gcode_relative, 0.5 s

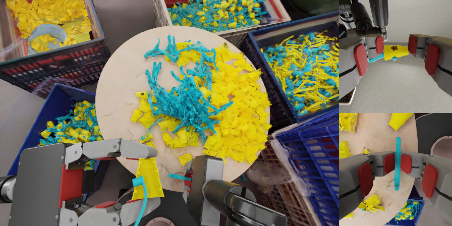R 320 -107 39, -1 1 -100, -96 27 1, 11. L 369 17 404, 3 -92 39, 100 4 0, 51. Camera 393 9 668, 27 -10 -96, -7 -99 9

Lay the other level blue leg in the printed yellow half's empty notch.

T1 G91 G1 X2.2 Y2.3 Z28.1 A6.9 B0.6 C-2.6 S10.6
T2 G91 G1 X-1.1 Y0.5 Z0.0 A-0.6 B-0.3 C1.2 S50.8
